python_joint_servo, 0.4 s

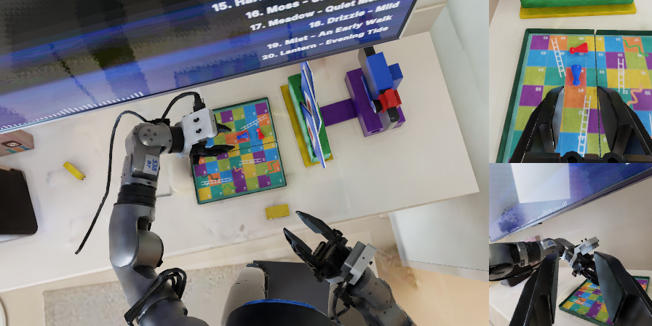R joints 10 -31 35 -37 33 -21 14, 186 -5 164, 61 70 37, 79 -55 -27, 30. L joints -62 50 -40 44 -27 6 -71, 354 128 31, 17 -76 -63, -97 -24 3, 31. Camera 156 -6 850, 18 12 -98, 3 -99 -12
right.servo_j([0.172, -0.536, 0.617, -0.652, 0.573, -0.364, 0.246])
right.gripper.move(0.030)
left.servo_j([-1.089, 0.880, -0.705, 0.774, -0.466, 0.098, -1.239])
left.gripper.move(0.031)

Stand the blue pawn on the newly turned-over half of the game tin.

right.gripper.move(0.031)
left.servo_j([-1.101, 0.884, -0.694, 0.784, -0.475, 0.094, -1.245])
left.gripper.move(0.032)
